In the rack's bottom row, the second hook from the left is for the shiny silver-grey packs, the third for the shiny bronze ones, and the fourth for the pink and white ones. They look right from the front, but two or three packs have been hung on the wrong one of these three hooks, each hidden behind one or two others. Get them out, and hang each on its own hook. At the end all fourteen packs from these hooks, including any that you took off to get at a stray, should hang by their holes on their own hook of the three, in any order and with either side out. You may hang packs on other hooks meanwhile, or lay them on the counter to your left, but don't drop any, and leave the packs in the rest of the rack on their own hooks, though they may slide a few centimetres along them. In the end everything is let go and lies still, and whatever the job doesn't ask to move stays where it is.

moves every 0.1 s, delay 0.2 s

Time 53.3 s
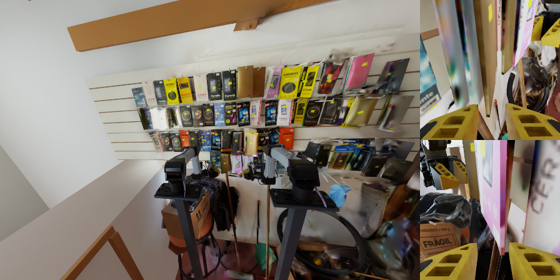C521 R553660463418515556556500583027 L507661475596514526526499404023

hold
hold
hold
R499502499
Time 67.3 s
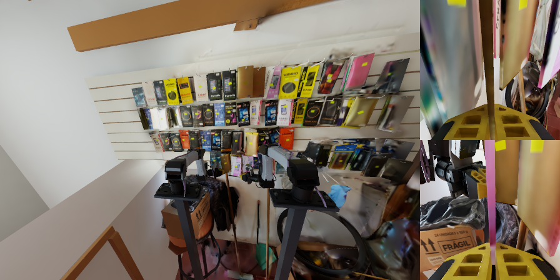C521 R545659450417517553555513582002 L517662476596511526526497404002

R495482480497494500498 L494489467496503501498
R495483479497494500499 L492489459495504502498
R495484478497493501499 L492489457496505502498
R494487478499493500498 L493488461498506502498
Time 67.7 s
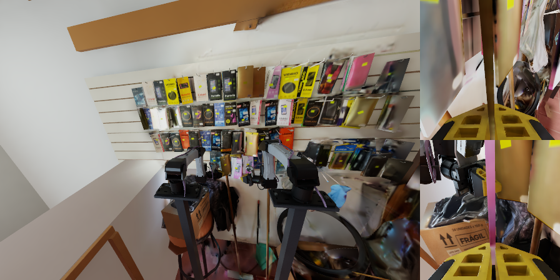C521 R544656442416522550554519582002 L515662463596516524526486404002

R494489479500493500498 L494488466499506502498
R495490486502494500498 L494486474501505501498
R496488494503495500498 L494484479501505501498
R519489497505497500498 L494483483502505500498
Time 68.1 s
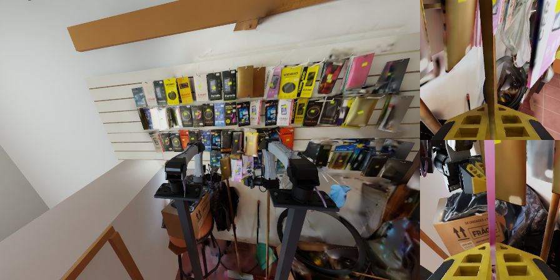C521 R543657434415524546551523583002 L513660452596520520524480405002

R542491496505498500498 L494484483502505500499
R560493497503498499498 L495487482503506500498
R567494499502497499498 L496489480503506499498
R549492504501493500498 L497490484504505499498
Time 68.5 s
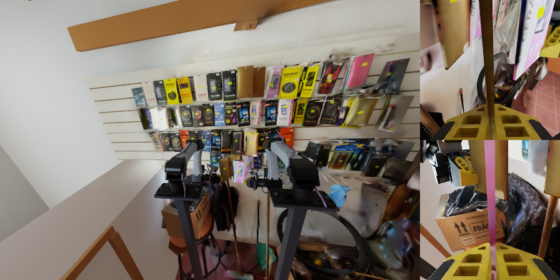C521 R554658433416525549554521582002 L511657446596523518523477405002

R531493506500491501498 L497490489505503498498
R510493501498491504498 L508488496507503498498
R497493494496492506498 L519488498507503499498
R494491491495495506498 L538490498506503501498
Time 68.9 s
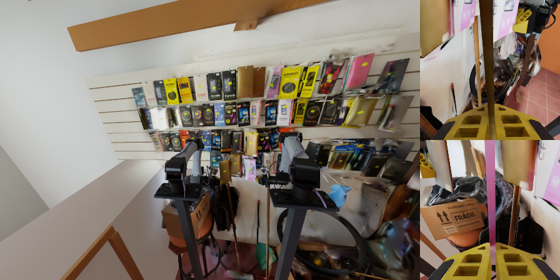C521 R570658438417528549553513583002 L510658439596524516522475406002

R495488495497496506498 L555492497504503503498
R496487498499497505498 L552492510503500502498
R497486500500498505498 L540491525503497501498
R498485501501498505498 L521488535504494499498
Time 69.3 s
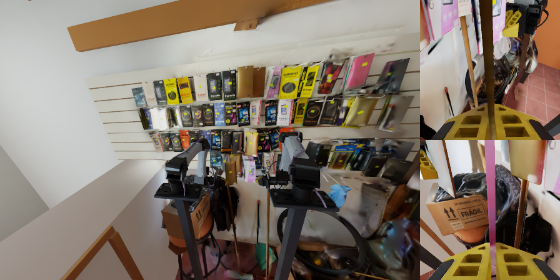C521 R569660436416529545551518584002 L525658432596527508514477404002

R498485501501498505498 L507489533503494499498
R498486501501498504498 L503490522502496499498
R499489502501499503498 L502490516502498499498
R499493501 L502489515503499498498
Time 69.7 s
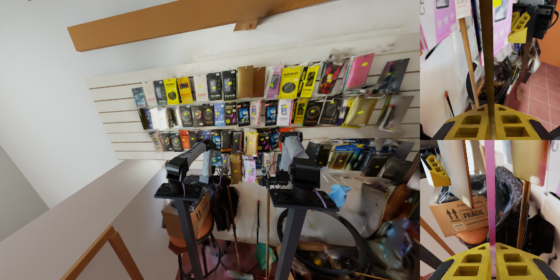C521 R569658436415527544550519584002 L529658438595528512518478404002

R499498499 L502488515503499498498
L502488515504499498498
L502488515504499498498
R501501501 L502488514504499498498
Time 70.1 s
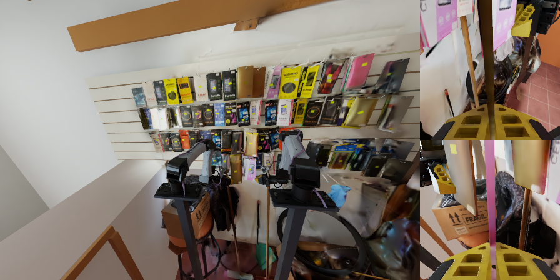C521 R569656436414525544549519585002 L529658438595528512519477404002

L501491510503500498498
L500496504
hold
L500501497
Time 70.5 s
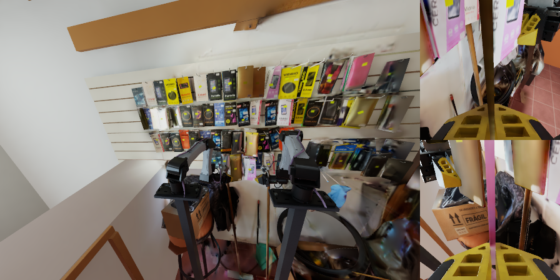C521 R569656436414525544549519585002 L530655443595526514520481404002

L500501497
L500501497
L500501497
L500501497
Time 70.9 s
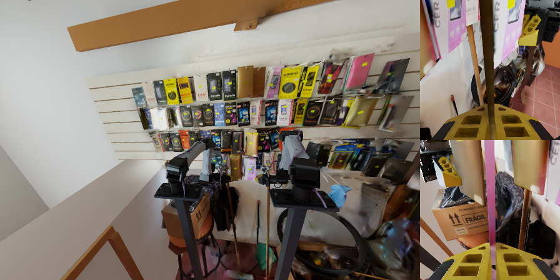C521 R569656436414525544549519585002 L530655442596526514519481404002

L500501498
L500501498
L500501498
hold
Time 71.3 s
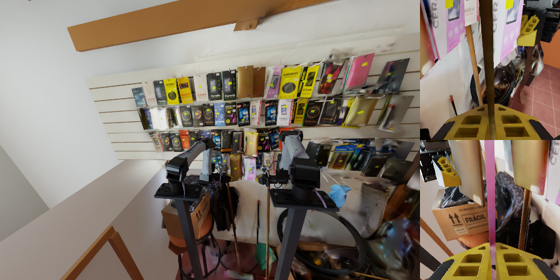C521 R569656436414525544549519585002 L530655442596526513519480404002

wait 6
R501502501 L500502500
R502503503 L500503502
R502502505 L500503504
R501503505 L501503506
R500502504 L502504508
R499502505 L502504508
R500502504497500501498 L501505506
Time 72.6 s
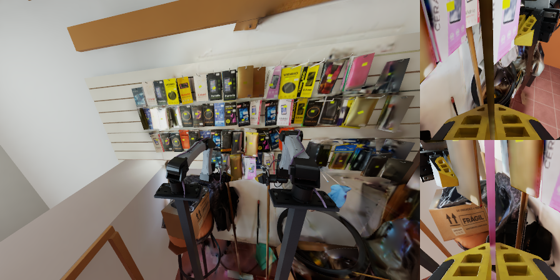C521 R570655439414524545549517585002 L531654444596525514518482403002

R500502504497500501498 L499505503497499501498
R500502503497500501498 L499505502
R500503501496500501499 L499505501
R500503501496501501499 L499505501
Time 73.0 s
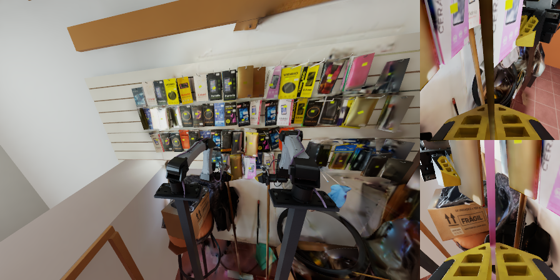C521 R570655439414524545549516586002 L531655445596525514519481404002

R500503501496501501499 L499505501
R500502501496501501499 L499504501
R500502501496501501499 L498504501
R500503500496501501499 L498504501
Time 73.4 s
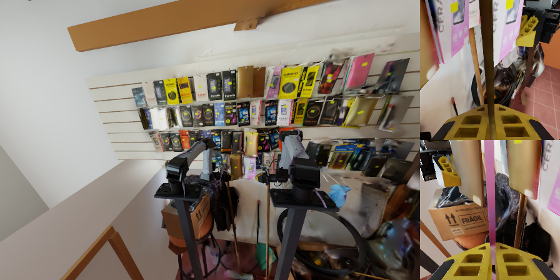C521 R570655440414525544549517586002 L531655445596525513518481404002

R500502499 L498504501
R499502496 L498503501
R499501496 L498503500
R499501496 L498502500
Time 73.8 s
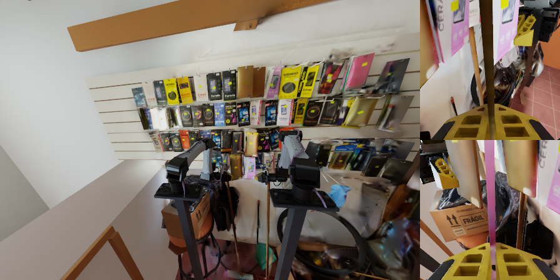C521 R570655441414525544549521584002 L531655445596526513518480404002

R498501496 L499502500
R498501497
R499501498
hold
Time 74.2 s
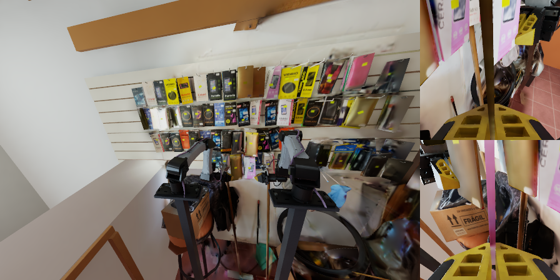C521 R569656440414526544549522584002 L531656445596526513519479404002

hold
R499501500 L500500502
R498501502 L500500503
R499501504 L500501505
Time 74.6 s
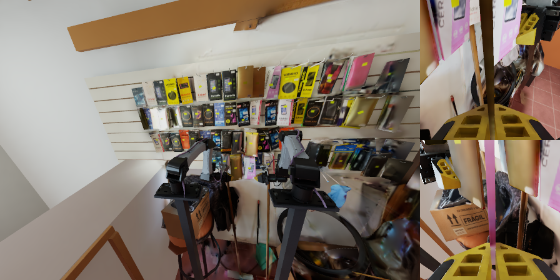C521 R569656440414526544549520585002 L531656445596526513519480404002

R500501507 L500501506
R501503508 L500503506
R501504508 L499505506
R501504509 L499506506
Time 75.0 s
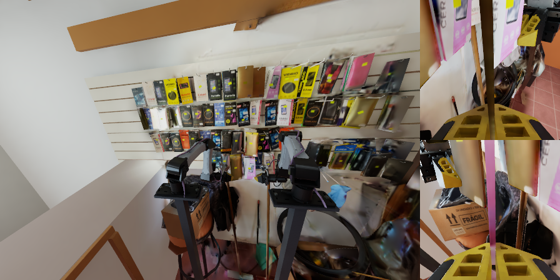C521 R570657441414525544549519585002 L532656447596526514519480404002

R501504508 L498506506
R501503509 L499504506
R500502509 L500502507
R500501510 L501501507
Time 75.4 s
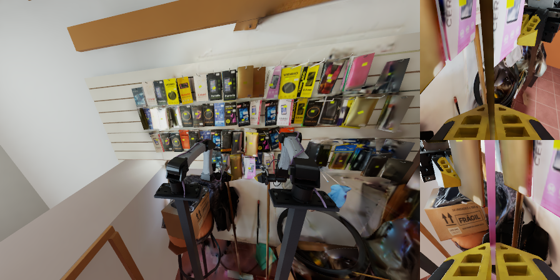C521 R571658443414525545549517585002 L532658449596526514520481404002

R499500507 L501500506
R499500505497500501498 L501500503
R499500502497500501498
R499500502497500501498
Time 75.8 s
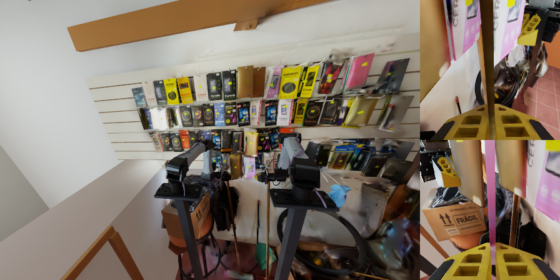C521 R571658445414525545549517585002 L532658451595526515520480404002

R499500502
R499500503
R499500502
L501499499
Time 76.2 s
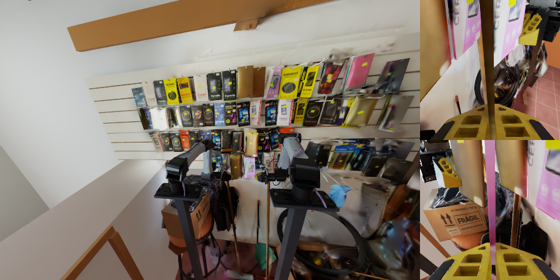C521 R571658445414525544549518585002 L532659451595526515520479404002

hold
hold
hold
hold
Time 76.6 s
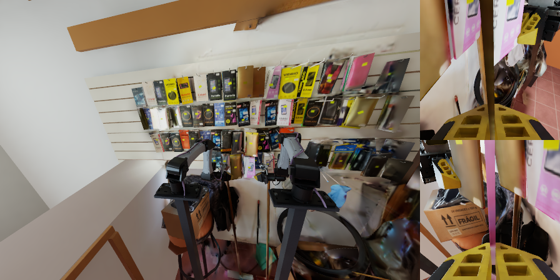C521 R571658445414525544549520585002 L532659451595526514520479404002

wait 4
R500501500500500500514 L502500510
R500502500500500500505 L503501521
R501502501500500500514 L502502520501500500514
R502502501500500500508 L499506510500500501505
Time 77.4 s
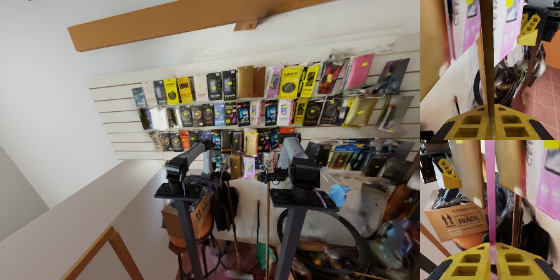C521 R571658446414525544549520585010 L533658454596525514519480404002

R503503500500500500514 L497507500499501501514
R504503499500500500507 L497508496498501502509
R506506497 L496508497498501502513
R508508496 L494508498498500501506
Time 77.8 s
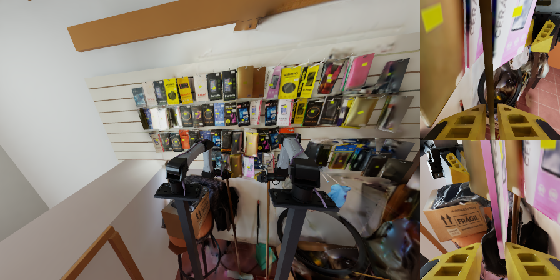C521 R571659446414525544549520585023 L533658457596525514519481404018

R509509493 L490508498
R512509490 L486509498
R508499471501501500500 L485509493
R503490454502501501500 L485508488
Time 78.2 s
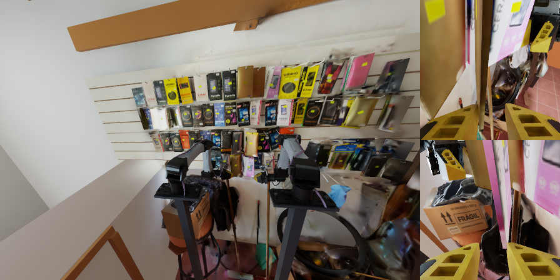C521 R572662445414526543549520585023 L530659458596525514519480404023

R499476451504501501500 L487500466500500501500
R501462465509501500500 L488492445502501500500
R510442494516501498500 L491478444504501501500
R515430511519501497500 L496462459509500500500
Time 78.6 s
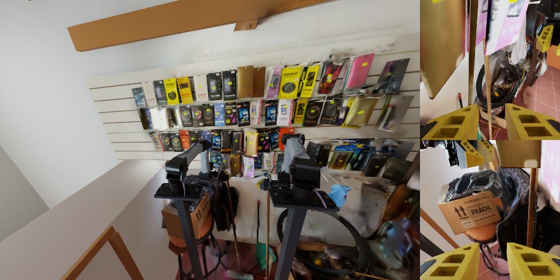C521 R569661426414528542549529582023 L524662448595528513520475405023

R516420515519501498508 L504443486514496503500
R515416512517502499508 L506433502516492506500
R513416506515502501510 L506428512516492504500
R512418503513502501506 L504428516515493500500
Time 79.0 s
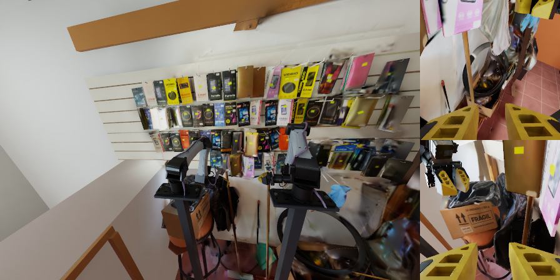C521 R573641428415525547551515585030 L522651433594532513522475406023

R511428503512502502506 L502428515514496497507
R509436500510502502500 L502425512513498495507
R508454509509502503500 L503427512513500493508
R508467518507502504500 L502434513513501492505
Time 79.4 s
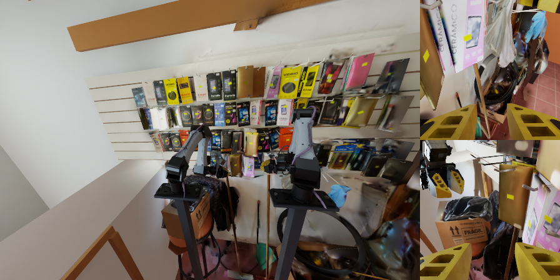C521 R576619430417521551553504585038 L523630435594529520525486404030

R510477540506502503500 L503453523511500492500
R511480556506501502500 L503468532509498493500
R507484552505500502500 L508479549506497494500
R501490537503500502500 L512484561504497495500
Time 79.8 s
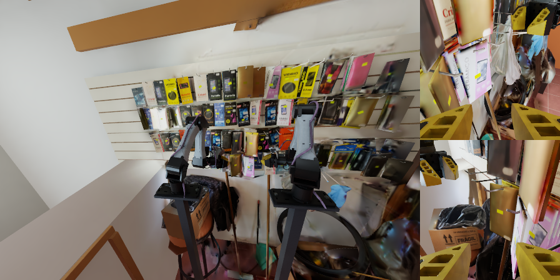C521 R579613439418517554555501583038 L524614442596519522523497403034

R497495517 L511493550499498498500
R496498510 L508504532495498500500
R499498507 L506514509491499502500
R501497506 L507516501491499502500
